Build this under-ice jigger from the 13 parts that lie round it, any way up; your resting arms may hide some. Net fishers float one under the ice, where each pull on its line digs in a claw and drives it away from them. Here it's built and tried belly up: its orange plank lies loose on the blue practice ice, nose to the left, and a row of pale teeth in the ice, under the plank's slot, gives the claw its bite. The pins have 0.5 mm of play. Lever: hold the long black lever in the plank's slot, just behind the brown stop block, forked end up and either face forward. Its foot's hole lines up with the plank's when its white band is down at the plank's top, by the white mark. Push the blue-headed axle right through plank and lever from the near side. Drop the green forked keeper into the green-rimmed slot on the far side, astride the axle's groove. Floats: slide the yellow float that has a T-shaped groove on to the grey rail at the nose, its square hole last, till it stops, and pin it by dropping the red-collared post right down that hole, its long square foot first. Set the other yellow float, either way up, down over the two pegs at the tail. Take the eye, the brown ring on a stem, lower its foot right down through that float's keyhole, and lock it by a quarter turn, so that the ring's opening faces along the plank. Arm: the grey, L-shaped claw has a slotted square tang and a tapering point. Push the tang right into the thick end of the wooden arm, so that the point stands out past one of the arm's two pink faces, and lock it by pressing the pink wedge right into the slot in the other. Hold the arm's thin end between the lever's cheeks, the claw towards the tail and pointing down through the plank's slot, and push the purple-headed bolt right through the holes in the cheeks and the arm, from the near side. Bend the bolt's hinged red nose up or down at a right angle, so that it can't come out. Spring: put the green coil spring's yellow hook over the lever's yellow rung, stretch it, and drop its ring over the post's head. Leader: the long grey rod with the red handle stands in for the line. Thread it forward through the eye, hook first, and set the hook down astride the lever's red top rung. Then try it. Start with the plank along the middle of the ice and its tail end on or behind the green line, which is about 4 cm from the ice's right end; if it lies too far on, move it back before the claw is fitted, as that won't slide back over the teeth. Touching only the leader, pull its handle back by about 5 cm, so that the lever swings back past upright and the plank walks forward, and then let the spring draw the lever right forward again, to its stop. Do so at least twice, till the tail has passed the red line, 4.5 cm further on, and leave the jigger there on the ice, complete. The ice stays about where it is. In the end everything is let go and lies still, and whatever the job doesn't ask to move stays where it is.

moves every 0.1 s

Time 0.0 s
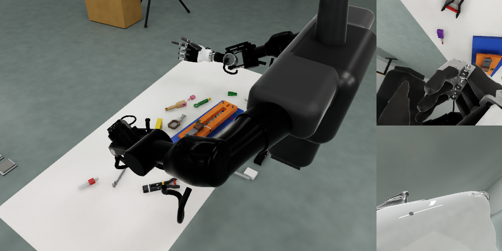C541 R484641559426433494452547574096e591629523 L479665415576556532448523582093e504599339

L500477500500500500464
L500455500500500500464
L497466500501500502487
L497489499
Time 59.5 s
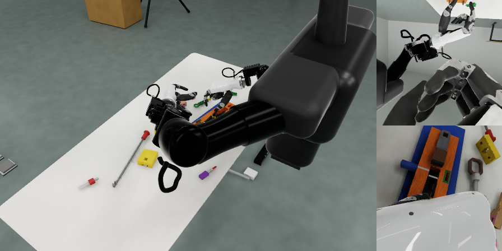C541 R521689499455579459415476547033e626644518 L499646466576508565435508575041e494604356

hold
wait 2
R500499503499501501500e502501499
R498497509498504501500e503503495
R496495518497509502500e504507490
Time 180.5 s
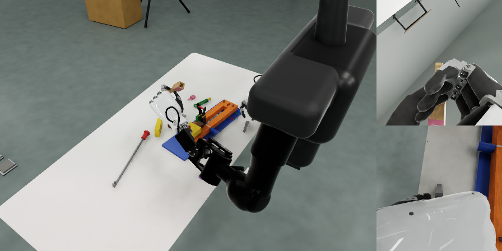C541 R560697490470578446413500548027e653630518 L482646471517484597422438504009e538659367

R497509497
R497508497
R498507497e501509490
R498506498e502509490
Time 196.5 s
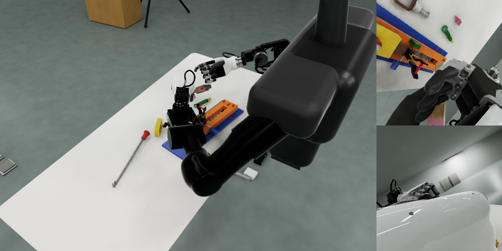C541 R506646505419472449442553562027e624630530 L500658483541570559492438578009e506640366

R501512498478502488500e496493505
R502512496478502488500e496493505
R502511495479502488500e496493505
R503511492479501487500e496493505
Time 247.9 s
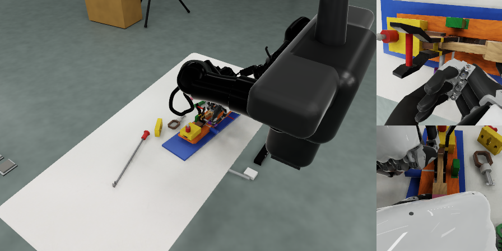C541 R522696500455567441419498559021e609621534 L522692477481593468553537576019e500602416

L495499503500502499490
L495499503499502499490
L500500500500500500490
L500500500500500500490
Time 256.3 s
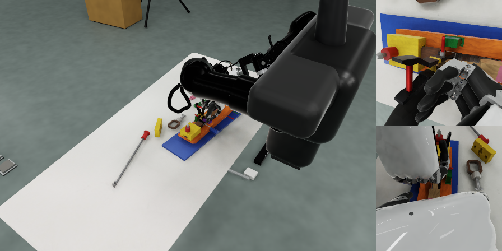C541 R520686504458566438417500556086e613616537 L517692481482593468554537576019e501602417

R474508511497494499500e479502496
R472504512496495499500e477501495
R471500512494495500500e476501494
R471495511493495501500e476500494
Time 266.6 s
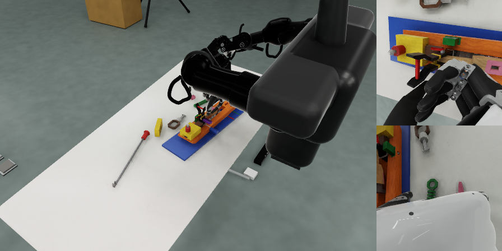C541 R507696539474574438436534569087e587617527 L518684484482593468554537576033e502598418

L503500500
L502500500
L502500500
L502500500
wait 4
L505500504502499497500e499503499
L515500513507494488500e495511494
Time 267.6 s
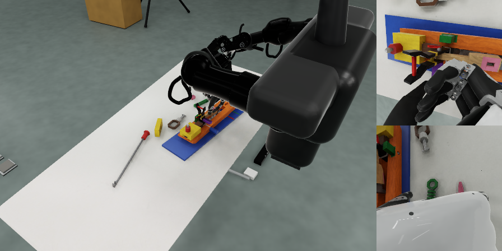C541 R507696539474574438436534569087e587617527 L521684485487595470554532578033e501599418

L524498523513485477500e491522486
L520492533518476468500e487532478
L506485539522467463500e487539470
L478481537522457460500e489544464
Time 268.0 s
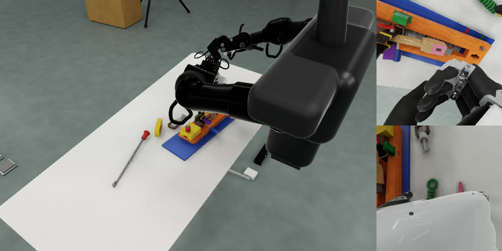C541 R507696539474574438436534569087e587617527 L528675502539592506524484596033e498611409

L446484527519449460500e493546458
L415497509514443462500e498544456
L399514486509442464500e503540455
L397530464505445468500e506534457
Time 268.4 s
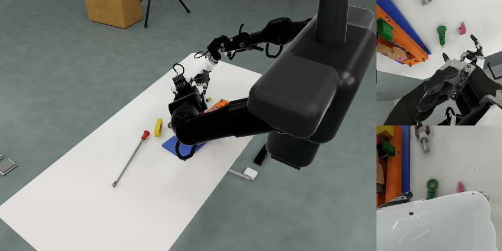C541 R507696539474574438436534568087e587617527 L495671506552556564437474573033e497627393

L410540449501452473500e508527462
L433539449498463480500e508519470
L461528463498478488500e505511481
L486514483499492495500e502505492
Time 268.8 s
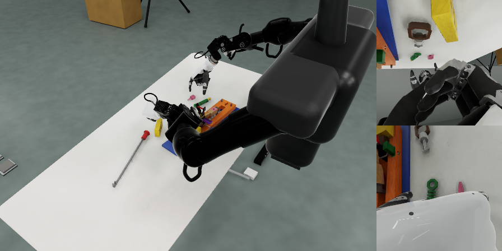C541 R507696539474574438436534568087e587617527 L471682491531546583408494538033e499634383

L496505494
L498502498
L498502498
L499502498
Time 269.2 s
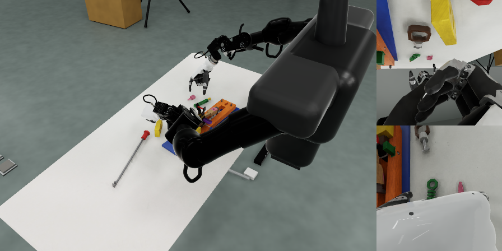C541 R507696539474574438436534568087e587617527 L471683491531546584407494537033e499634383

L499502498
L499501498
hold
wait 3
L493510488498496499500e501502494
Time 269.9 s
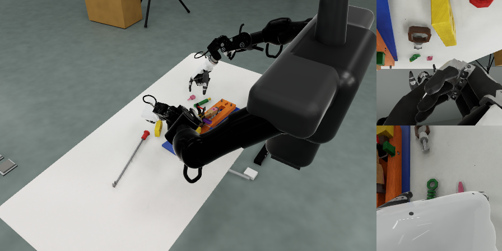C541 R507696539474574438436534568087e587617527 L470684490530546584407495536033e500634382

L481529464496490498500e503505482
L478534457496489498500e504505479
L488521473497494499500e502503487
L497505492
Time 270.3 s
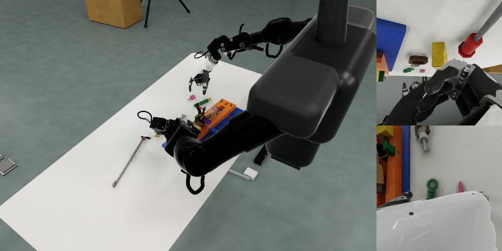C541 R507696539474574438436534568087e587617527 L464693478522549584404498526033e501636377

hold
hold
hold
R496504504505500506481
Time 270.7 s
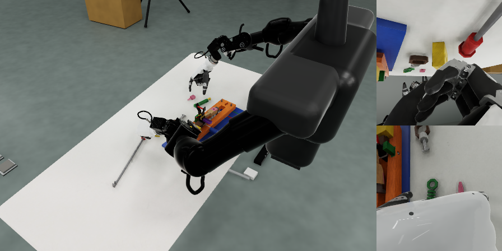C541 R506696539472575440435532569086e588618527 L464693478522549585404498526033e501636376

R492507509510499511481
R494510510512499513470
R493510510512499513480
R495512507509499511479
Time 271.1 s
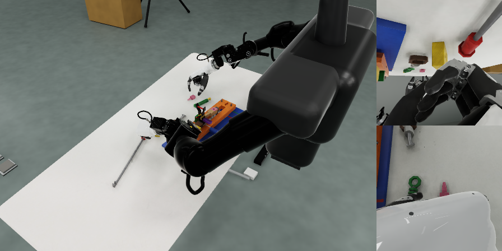C541 R503700544459577452430508571049e592622528 L464693478522549585404498526033e501636376

R495511505507500509488
R498508502504500505500
R499507499
R498507499
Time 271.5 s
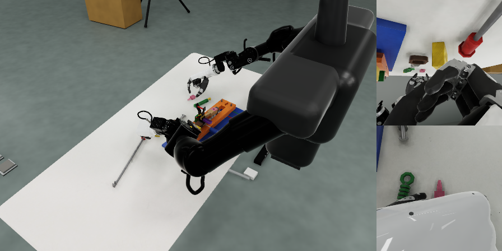C541 R502703544454577455430500571039e592625526 L464693478522549585404498526033e501636376

R498507499
R498505499
R498505499
R498506499
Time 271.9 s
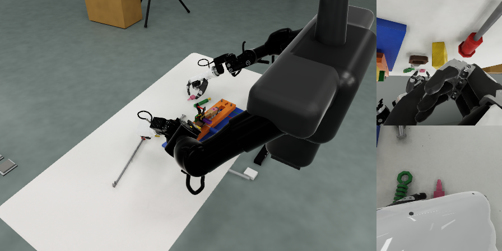C541 R501705544454577455430500571039e590627524 L464693478522549585404498526034e501636376

R499506499
R499504499
R499502499
hold
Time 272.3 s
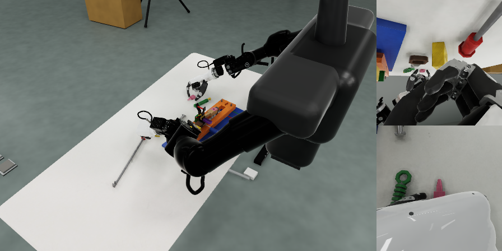C541 R501707543454577455430500571039e589628523 L464693478522549585404498526034e501636376

hold
hold
R500500501501500500464
R500500501501500500464
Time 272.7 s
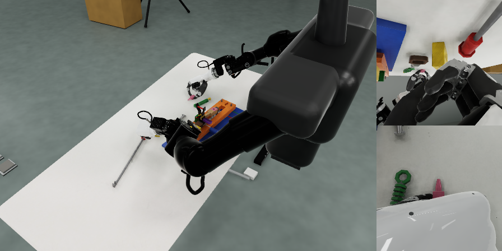C541 R501707544454577456430499571016e589628523 L464693478522549585404498526034e501636376

R500500500500500500489
R500499500500500500489
R500499500500500500489
hold
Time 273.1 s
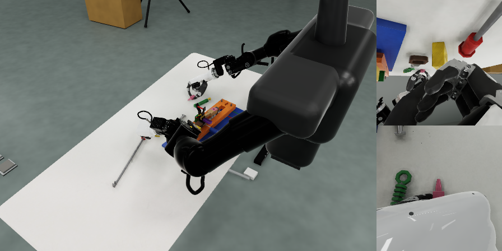C541 R501707543454577456430499571016e590627523 L464693478522549585404498526034e501636376

hold
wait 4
R500489500
R500477500
R499462501
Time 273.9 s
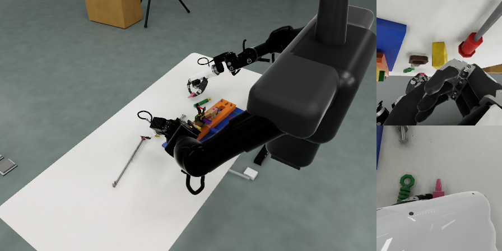C541 R501701543455577456430500571016e592624527 L464693478522549585404498526034e501636376

R499453501
R499448502
R499447503
R499467502
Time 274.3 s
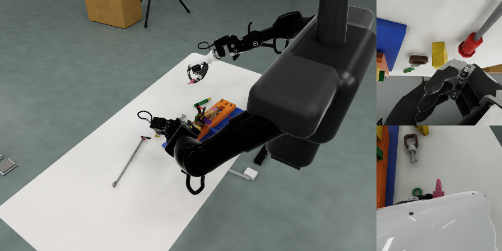C541 R501682543454577456430500571016e598614534 L464693478522549585404498526034e501636376

R499488502
hold
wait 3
R500500498e500500500
R500501495497501500490e500501500
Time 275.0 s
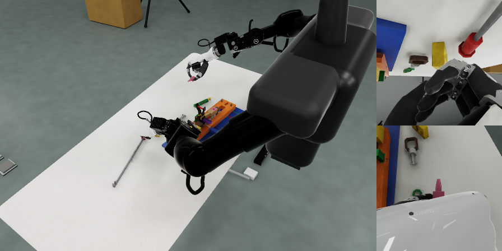C541 R501681543454577455430500572016e598613535 L464693478522549585404498526034e501636376

R500502491493502502490e502503500
R500502487490504503490e504505500
R500502484487505503490e505506500
R500501481484506504490e506507500
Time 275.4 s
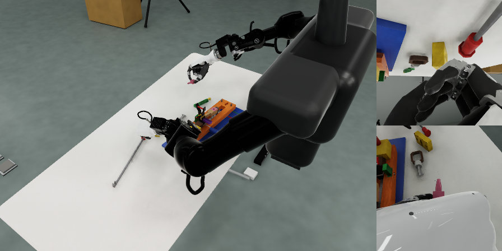C541 R501681537448567446434510575016e600614535 L464693478522549585404498526034e501636376

R500500479482507505490e508508500
R500499478480508505490e509509500
R500497478477510505490e510510499
R501496479476511505490e511510499
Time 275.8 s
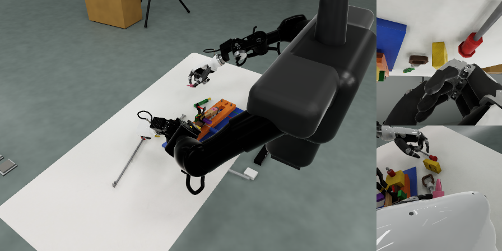C541 R501680528436543436443530577016e604618534 L464693478522549585404498526034e501636376

R501494481475512505490e512510499
R502493484474513505490e513510499
R502492487473514505490e514511498
R504492490472515504490e514511498
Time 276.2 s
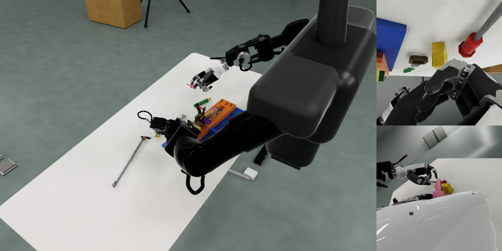C541 R501676522422513439455556570016e609622534 L464693478522549585404498526034e501636376

R504492493472516503490e515510497
R505493496472517502490e515510497
R507494498472517501490e516510496
R509496501472516500490e516510496
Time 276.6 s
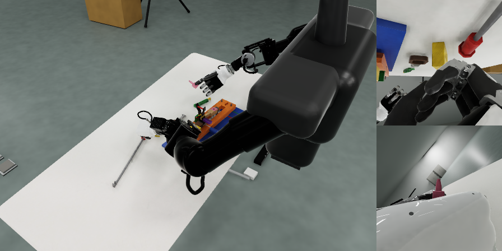C541 R503672520409489460468581550016e615626532 L464693478522549585404498526034e501636376

R509497503472516500490e516509496
R510499504473517499490e516508496
R512501504474516498490e516507496
R513502504474515498490e516507495
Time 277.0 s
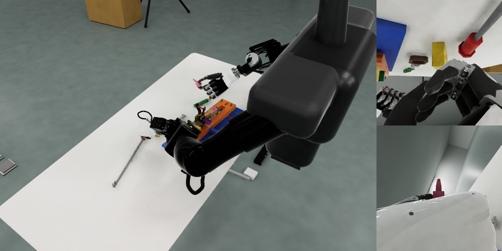C541 R507672522403480490478596520016e621629531 L464693478522549585404498526034e501636376

R513504504476514497490e515506495
R513505502477512497490e514505495
R513505501478511497490e513505495
R513505501480511496490e513504495
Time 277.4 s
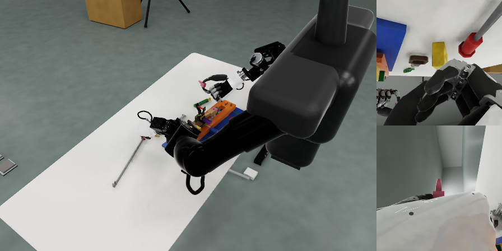C541 R512674523402485514483598489016e626632529 L464693478522549585404498526034e501636376

R512505500481510496490e512503496
R511505499483508497490e510503496
R510504499486506497490e509502496
R509504498488505498490e508502497
